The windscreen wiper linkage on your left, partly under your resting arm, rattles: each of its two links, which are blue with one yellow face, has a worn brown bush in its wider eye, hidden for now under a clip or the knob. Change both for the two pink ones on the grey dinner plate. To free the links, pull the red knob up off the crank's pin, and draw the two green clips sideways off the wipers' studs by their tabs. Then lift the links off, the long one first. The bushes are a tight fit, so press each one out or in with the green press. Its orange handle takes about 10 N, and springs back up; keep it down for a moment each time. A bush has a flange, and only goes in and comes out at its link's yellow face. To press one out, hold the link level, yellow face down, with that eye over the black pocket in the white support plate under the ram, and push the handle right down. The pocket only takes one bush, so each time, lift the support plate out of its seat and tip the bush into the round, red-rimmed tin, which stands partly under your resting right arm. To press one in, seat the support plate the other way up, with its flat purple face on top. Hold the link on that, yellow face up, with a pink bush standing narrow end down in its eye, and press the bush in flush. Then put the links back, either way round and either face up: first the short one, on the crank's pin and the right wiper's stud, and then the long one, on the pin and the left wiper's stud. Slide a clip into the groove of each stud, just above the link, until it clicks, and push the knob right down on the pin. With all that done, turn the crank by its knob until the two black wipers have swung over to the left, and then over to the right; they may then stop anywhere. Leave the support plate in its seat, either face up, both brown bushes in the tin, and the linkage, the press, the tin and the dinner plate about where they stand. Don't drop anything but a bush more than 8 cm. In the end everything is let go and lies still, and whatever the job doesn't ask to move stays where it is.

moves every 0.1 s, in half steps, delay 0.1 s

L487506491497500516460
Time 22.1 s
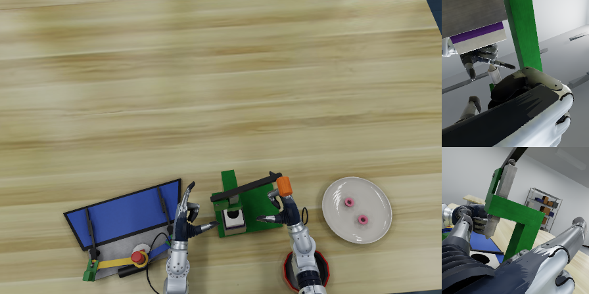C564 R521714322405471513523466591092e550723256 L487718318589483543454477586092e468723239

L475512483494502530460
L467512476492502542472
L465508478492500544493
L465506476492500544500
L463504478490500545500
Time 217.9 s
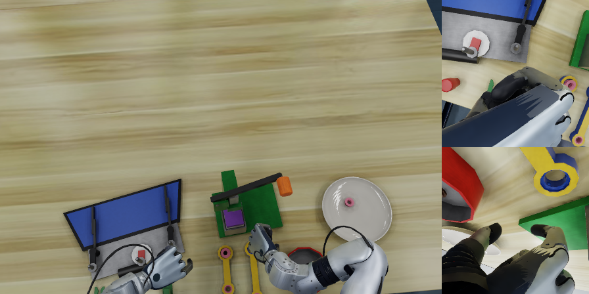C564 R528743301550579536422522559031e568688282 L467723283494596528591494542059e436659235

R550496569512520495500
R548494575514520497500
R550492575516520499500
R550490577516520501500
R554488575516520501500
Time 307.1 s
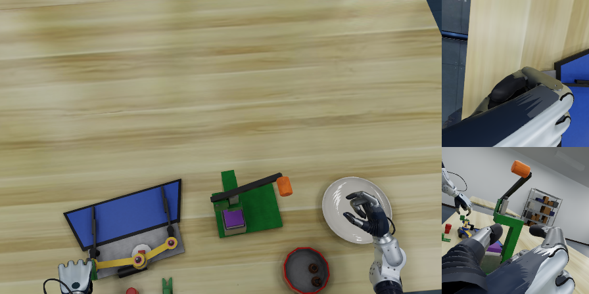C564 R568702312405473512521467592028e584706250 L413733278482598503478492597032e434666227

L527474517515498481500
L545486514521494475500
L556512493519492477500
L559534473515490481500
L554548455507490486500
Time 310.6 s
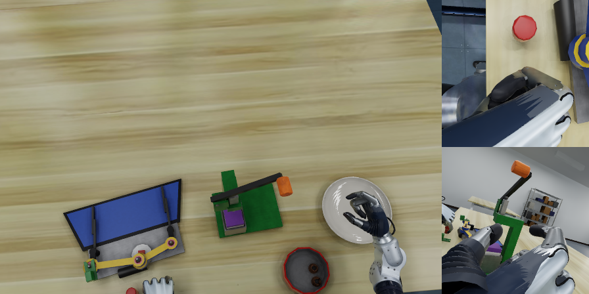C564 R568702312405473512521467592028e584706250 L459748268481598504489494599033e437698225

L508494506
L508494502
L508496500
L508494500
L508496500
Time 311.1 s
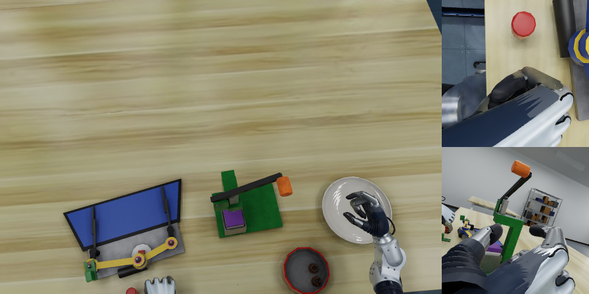C564 R568702312405473512521467592028e584706250 L459748269481598504490494599033e438698223

L506498500
hold
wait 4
L500506498
L502512498
L500514496
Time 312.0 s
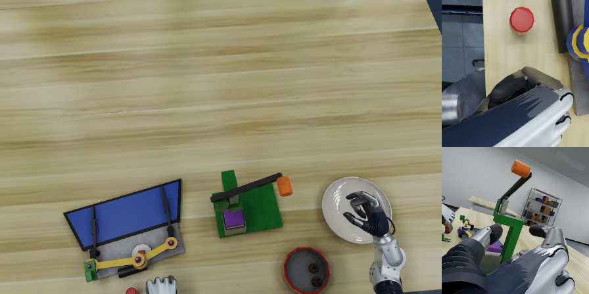C564 R568702312405473512521467592028e584706250 L460747269482598506491493599033e438698223

L498516496
L496516498
L498516498
L496516498e507504486
L496516500e509506483
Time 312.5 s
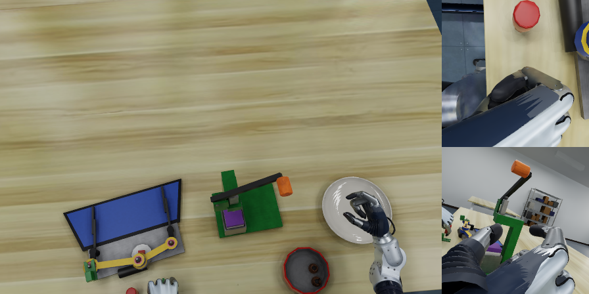C564 R568702312405473512521467592028e584706250 L461750268483598505491494599033e439700223

L494512502
L494506504
L494504500
L496502500
L496502498
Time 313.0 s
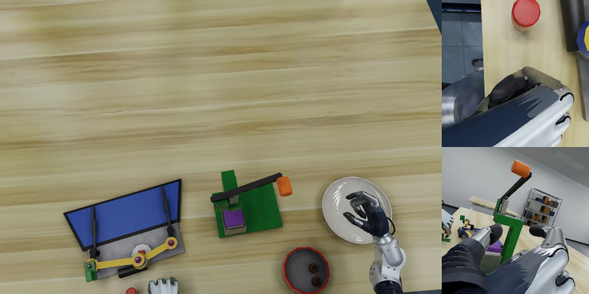C564 R568702312405473512521467592028e584706250 L461752269483598505491493599033e440701221

L496502500
L496502500
hold
hold
hold
hold
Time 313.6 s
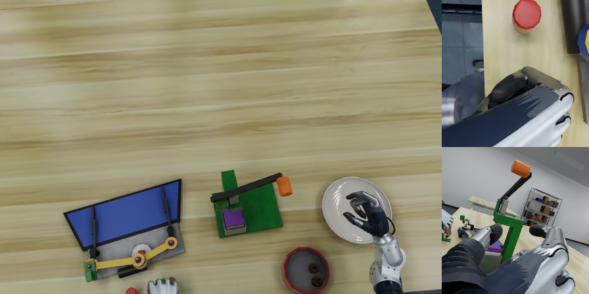C564 R568702312405473512521467592028e584706250 L460752269482598505491494599033e440701221

L500500500500500498465
L500500500500500498465
L500500500500500498483
L500500500498500500483
L500500500498500500483
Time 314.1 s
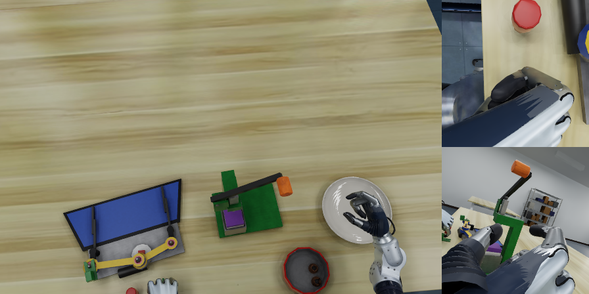C564 R568702312405473512521467592028e584706250 L460752269483598505490494599021e440701221

L500500498
hold
L500478500502502502490
L500458502504504502490
L512454531516512503490
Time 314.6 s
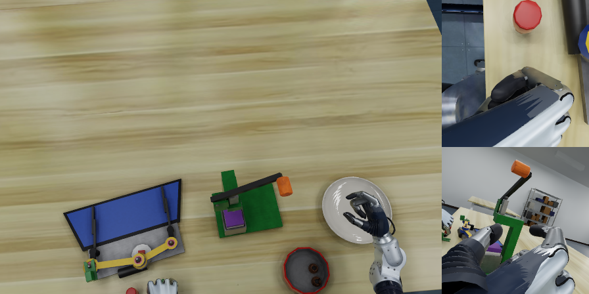C564 R568702312405473512521467592028e584706250 L460751268482598504491495599021e440700221

L523464559526518503490
L523480553522516503490
L520490531524512501490
L521490519528512498490
L508472532524506499490
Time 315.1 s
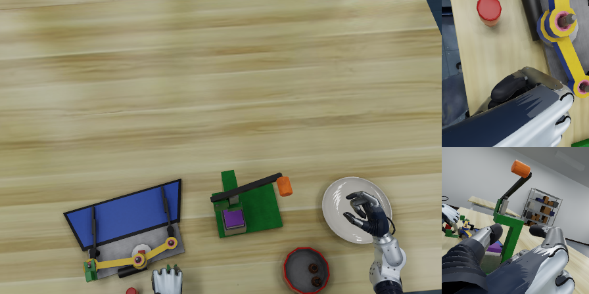C564 R568702312405473512521467592028e584706250 L464745277483596523502477597021e439700224

L490456545512502503490
L485460547500498502490
L488474539492496500490
L493490526488496499490
L495494522488496499490
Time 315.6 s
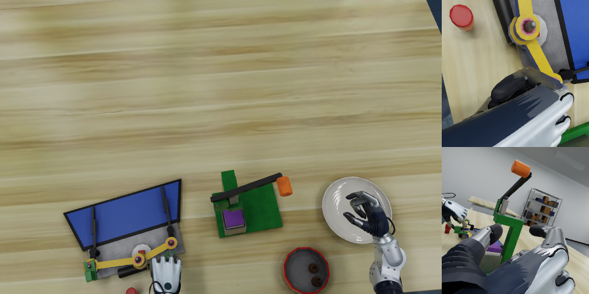C564 R568702312405473512521467592028e584706250 L463739284481596522502478598021e437699228

L495494520490496501490
L497494514494498500490e500502506
L497498514488498499490
L501498518480498495490
L503498520482498495490
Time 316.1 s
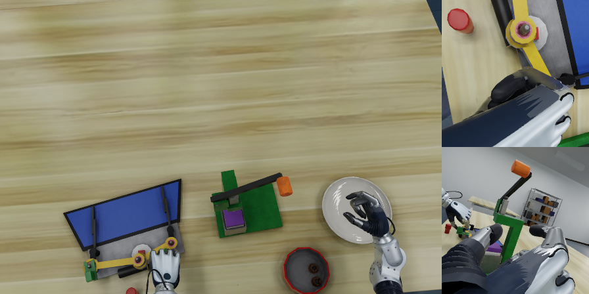C564 R568702312405473512521467592028e584706250 L462740286481597512501488599021e437699231

L501498512490498497490
L498498506
L498494508
L498492508
L499492510
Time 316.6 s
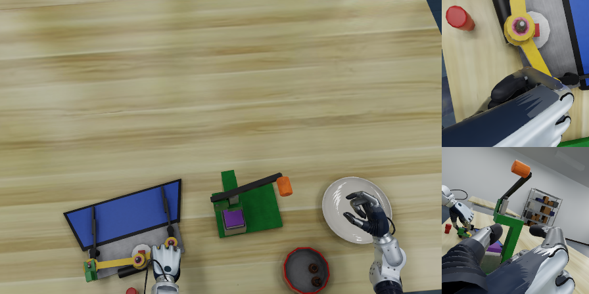C564 R568702312405473512521467592028e584706250 L462741287483598504500496600021e436698234

L499492510
L498492508
L500496504
hold
hold
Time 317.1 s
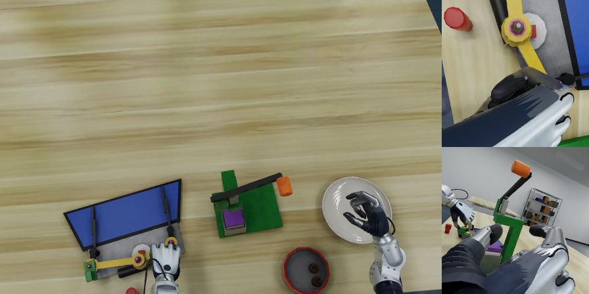C564 R568702312405473512521467592028e584706250 L462740288483598506500494600021e436699234

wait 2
L500502502
L500504502
L500508502
L498508500
L498508500
L500510498
L500510496
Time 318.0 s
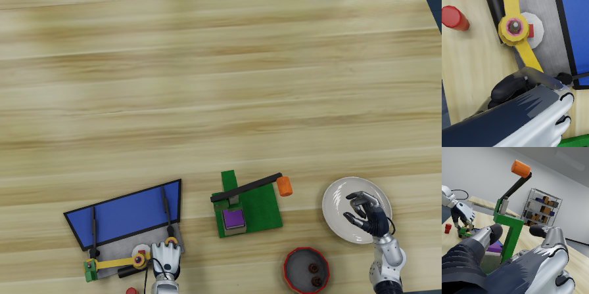C564 R568702312405473512521467592028e584706250 L462740289483598507499493600021e437699234

L500510496
L500510496
L500512496
L500512496
L500510494
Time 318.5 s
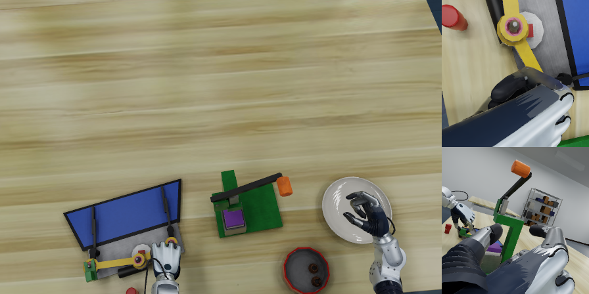C564 R568702312405473512521467592028e584706250 L462741289483598508499492600021e437700234

L500508494
L500508494
L500508494
L500508494
L500500500500500500490
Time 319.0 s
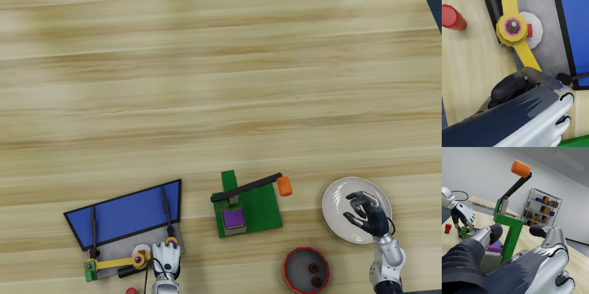C564 R568702312405473512521467592028e584706250 L462741289483598508500492600021e437700234

hold
L500498500
L500498498
L500496498
L500496498
L500496504
L499494510
L499496514
L499496516
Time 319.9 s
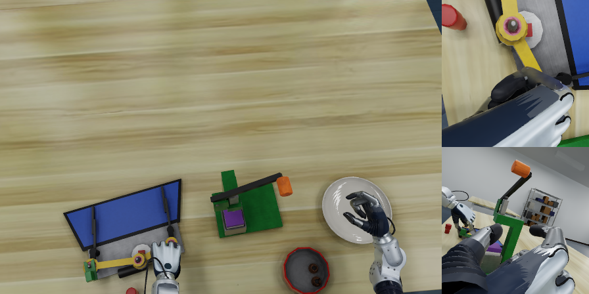C564 R568702312405473512521467592028e584706250 L462741290483598507500493600021e437700235

L499496516
L499494516
L499494516
L499492516
L499492516
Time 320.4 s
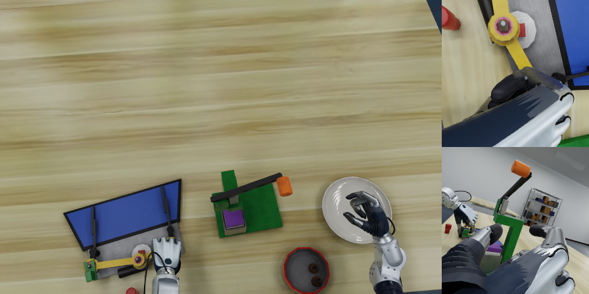C564 R568702312405473512521467592028e584706250 L462741292483598507500493600021e437700236

L499492518
L499492514
L499492510
L498492508
L498492508
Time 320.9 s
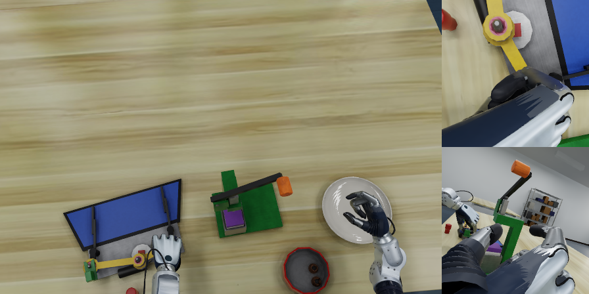C564 R568702312405473512521467592028e584706250 L462741293483598506500494600021e437700238

L498492508
L498492506
L498494504
L498494504
L498496504
L498496504
L500496504502500500524
L500496504502500500524
L500496504502500500516
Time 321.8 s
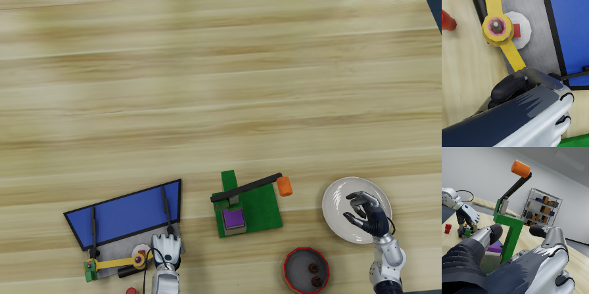C564 R568702312405473512521467592028e584706250 L462739295483598509499491600035e437700238

L502504494
L502504494
L502504496
L500504496
L500502494
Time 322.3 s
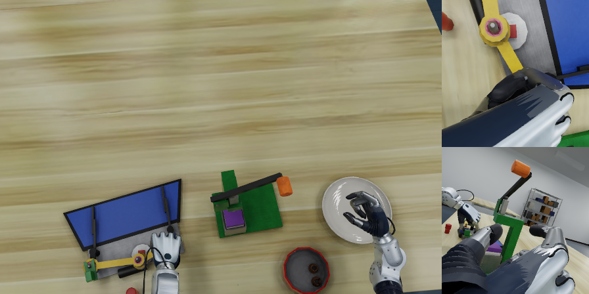C564 R568702312405473512521467592028e584706250 L462739295483598508499491600036e437700238

L502498492496500500500
L502478494
L502460498
L491450513510506505500
L481448525521512511500
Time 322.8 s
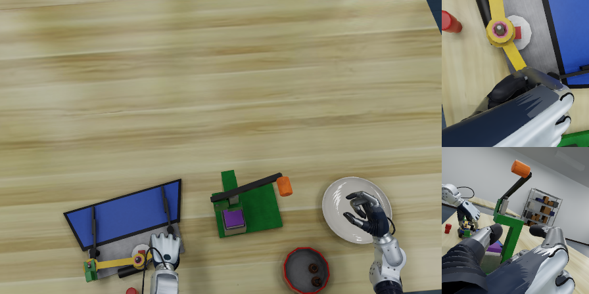C564 R568702312405473512521467592028e584706250 L462735294482598507500493600036e435696237

L458468532529518514500
L442486533533522512500
L450504495526524501500
L472508458519526489500
L491506450515522485500
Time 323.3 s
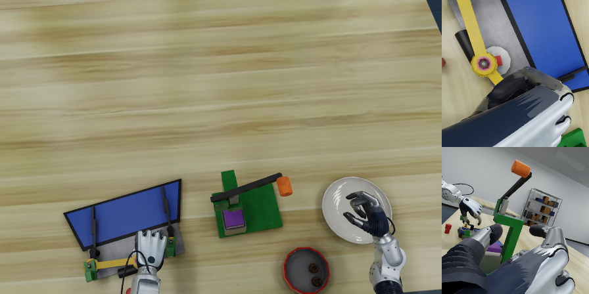C564 R568702312405473512521467592028e584706250 L452733294477594526516477596036e432686233

L495502452507516482500e501448476
L491508446497512482500
L482514435489512485500
L490506464497506488500
L476508467492494494500
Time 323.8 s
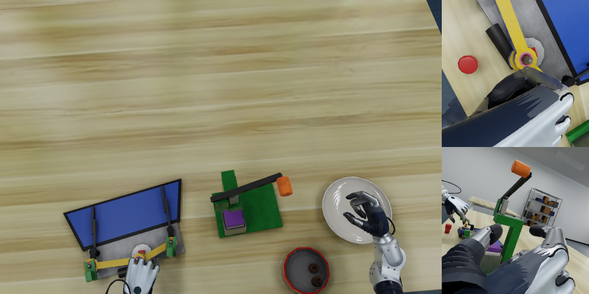C564 R568702312405473512521467592028e584706250 L450736280491596525526478594036e432672229

L466510466486486501500
L460514456480484505500
L468506474488486505500
L471510482492484504500
L469514484492484504500
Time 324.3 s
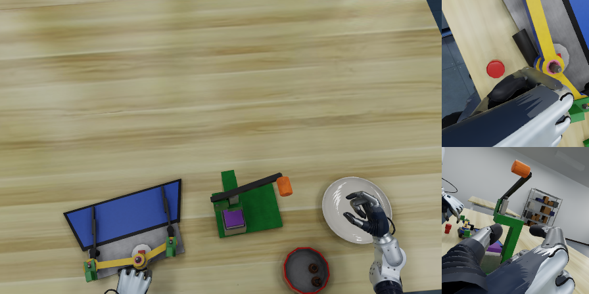C564 R568702312405473512521467592028e584706250 L445738273490598516521487597036e433666235

L467516482492484504500
L469516484492488506500
L473516483492486504500
L475514485492488504500
L477512487492490506500
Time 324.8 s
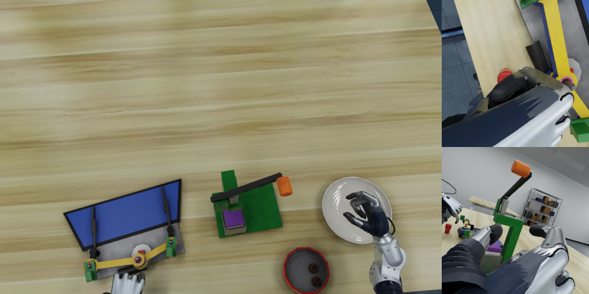C564 R568702312405473512521467592028e584706250 L442740271487599511514490599036e433667233

L475512487492490506500
L479510489494490504500
L483508489496494504500
L487506491498494502500
L487506491
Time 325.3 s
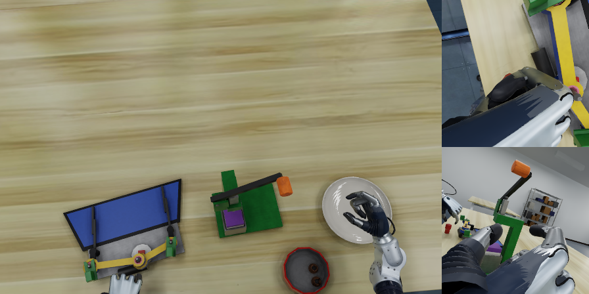C564 R568702312405473512521467592028e584706250 L440741270485598508511493599036e433667232

L490504493
L490504493
L494504494
L494504494
L496502496
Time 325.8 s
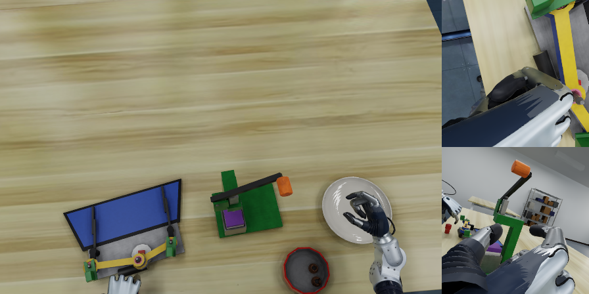C564 R568702312405473512521467592028e584706250 L439742269484598508509494599036e433668232

hold
hold
hold
hold
L502506502
L502512502
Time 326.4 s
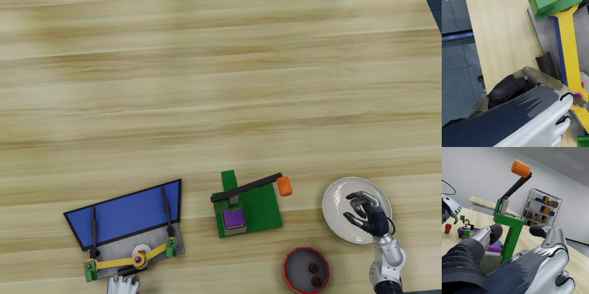C564 R568702312405473512521467592028e584706250 L438742269484598507508494599036e433668231

L502512500
L502516496
L502516496
L502514498
L502514496
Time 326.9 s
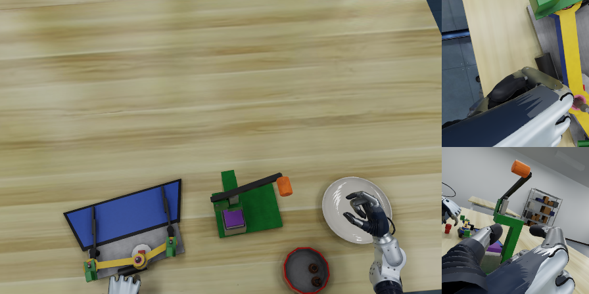C564 R568702312405473512521467592028e584706250 L438744270484598508508493599036e433672227

L502516498
L502514498
L502516496
L502516496
L502514498
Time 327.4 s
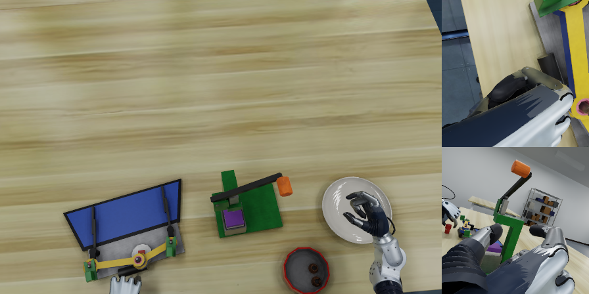C564 R568702312405473512521467592028e584706250 L438747269484598508508494599037e433675225

L502508498
L502504498
hold
hold
hold
hold
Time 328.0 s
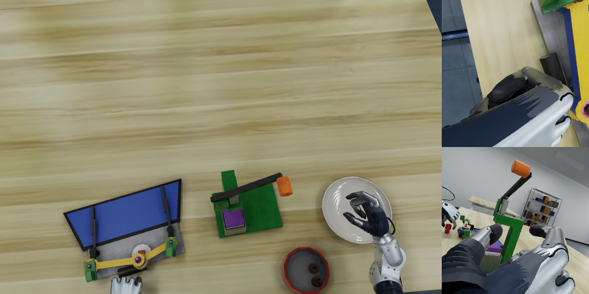C564 R568702312405473512521467592028e584706250 L438749269484598507508494599037e433677224

hold
hold
hold
L500500502500502500461
L500500500500502500461
L500500500500500500479
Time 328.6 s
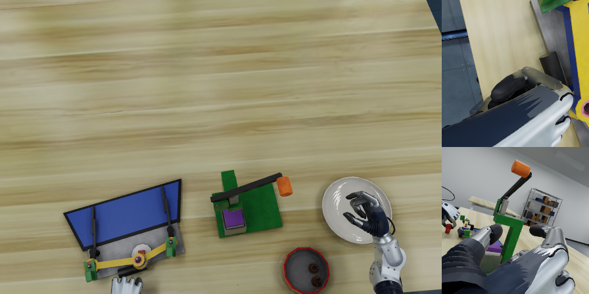C564 R568702312405473512521467592028e584706250 L438749269484598507509494599025e433677224

L500500500500500500479
L500500500500500500479
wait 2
L502480496500498496490
L504460494498498494490
L523456509499492478490
L544462534504486466490
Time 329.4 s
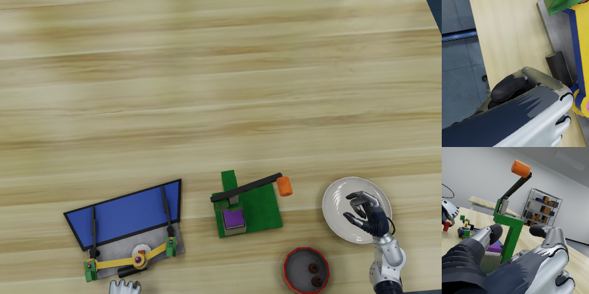C564 R568702312405473512521467592029e584706250 L439744267486599504509498600025e433672227

L565478545505482454490
L573488544503484454490
L569488544501482454490
L558484539498480458490
L521452547498482470490
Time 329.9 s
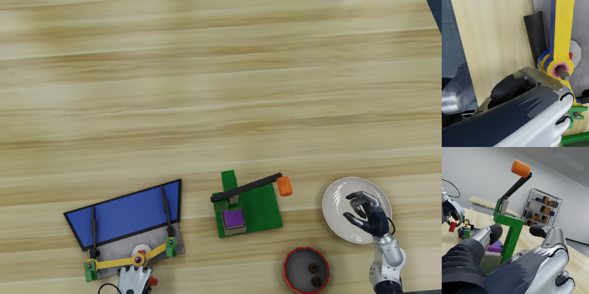C564 R568702312405473512521467592029e584706250 L452741276518598507493494600025e433671228

L489420563505486482490
L481408591516498497490
L477400623535504508490
L474430580520514527490
L470456530506514536490
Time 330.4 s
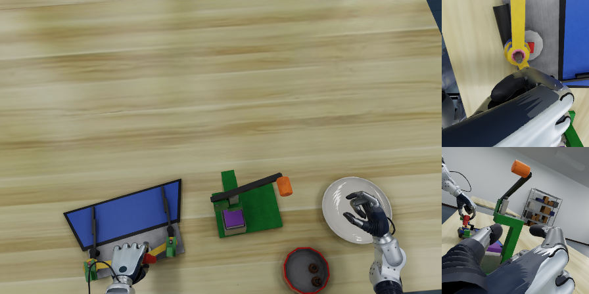C564 R568702312405473512521467592029e584706250 L449727290519597511491491599025e433668228

L470474506502514538490
L476482503502514534490
L482488503501512526490
L482490501501508520490
L486494503501508522490
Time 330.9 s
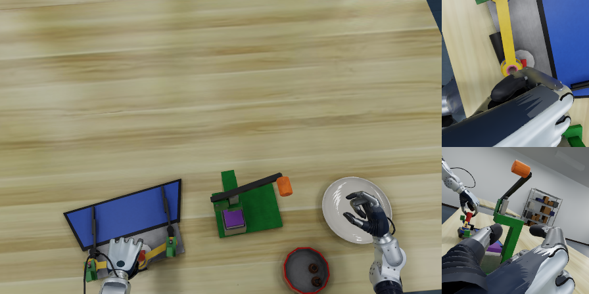C564 R568702312405473512521467592029e584706250 L444726289500600507500493600025e433667227

L488500505501510526490
L490504505500512528490
L494502504501508520490
L496498504503504510490
L498494506
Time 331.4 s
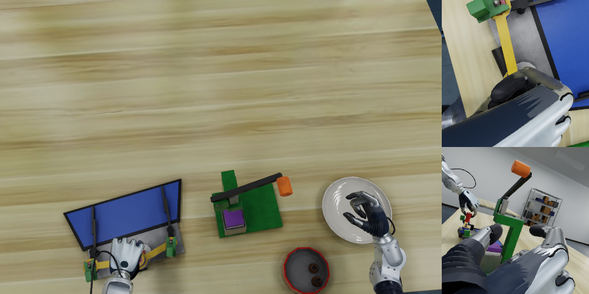C564 R568702312405473512521467592029e584706250 L442727288484599506508496600025e433666229

L498494506
L498494506
L498494506
L498494506
L498494506
L498496504
hold
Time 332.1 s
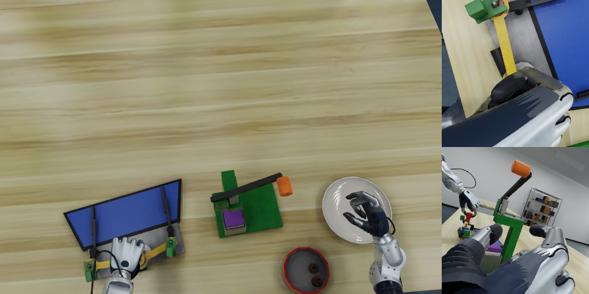C564 R568702312405473512521467592029e584706250 L442727288484598507509495599025e433666229

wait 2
L500504500
L500506498500498500490
L500510496
L498514496
L498514496
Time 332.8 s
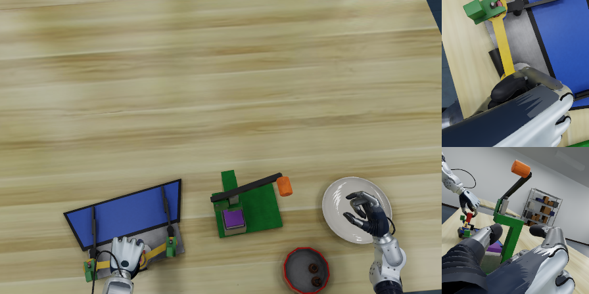C564 R568702312405473512521467592029e584706250 L442727289484598508509493599025e433666230

L498514496
L498514496
L498514496
L498514496
L496514496
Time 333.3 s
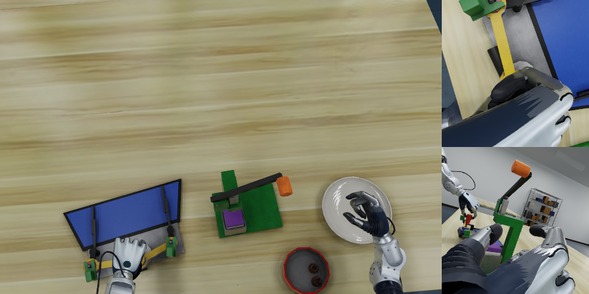C564 R568702312405473512521467592029e584706250 L443729289484598508510493599025e433665233

L498514496
L500514494
L500500500500500500490
L500500500
hold
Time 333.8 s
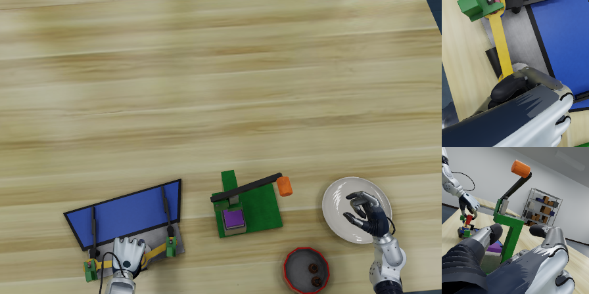C564 R568702312405473512521467592029e584706250 L442730289484598510508492599025e434665235

hold
hold
hold
L500496498
L500490498
L500484500
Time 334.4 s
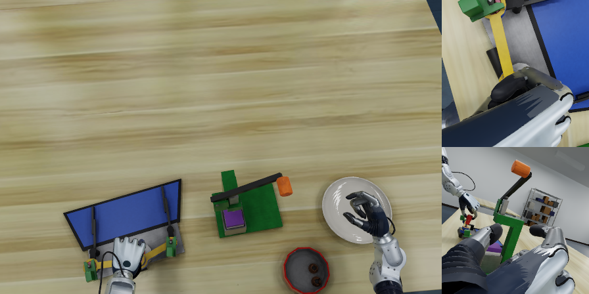C564 R568702312405473512521467592029e584706250 L442729289483598509508493599025e434665234

L502482502
L504488502
L506494502
L506498502
L504498502
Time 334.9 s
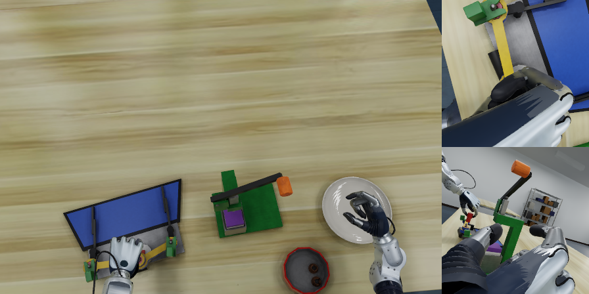C564 R568702312405473512521467592029e584706250 L441727289483598509507493599025e433666230

L502498502
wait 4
L502502498
L502504496498500498490
L502506494
L500510492
L498512492
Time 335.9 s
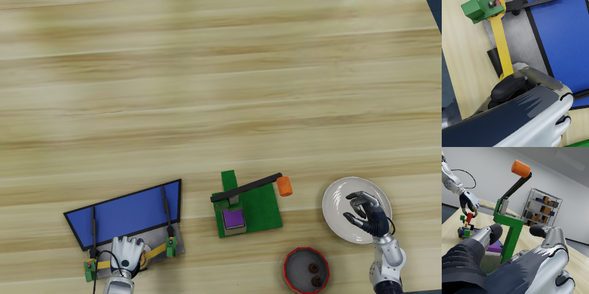C564 R568702312405473512521467592029e584706250 L442727289484598509509492599025e433666231

L498514494
L496514494
L494514494496498500490
L494512496
L496514496
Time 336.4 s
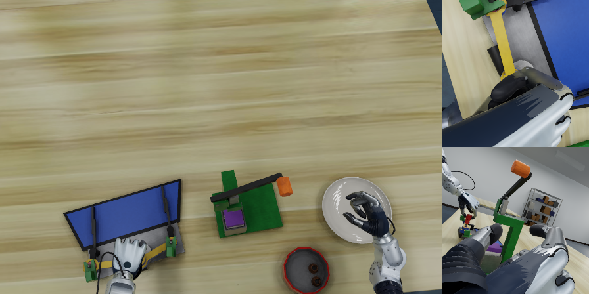C564 R568702312405473512521467592029e584706250 L443729289484598508510493599025e433666233

L496514496
L494514494
L496514494
L496512494
L498512496
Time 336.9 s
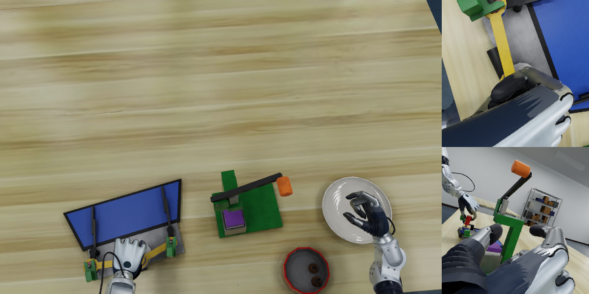C564 R568702312405473512521467592029e584706250 L443731289484598508510494599025e434665237

L496510496
L496510496
L496508496
L498508496
L498508496
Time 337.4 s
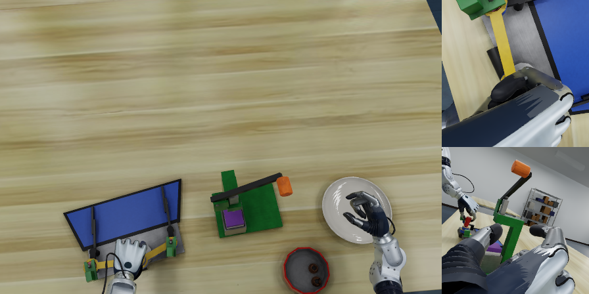C564 R568702312405473512521467592029e584706250 L443733289484598508509494599025e434664239

L498508496
L498506498
L498506496
L498508496
L498508496
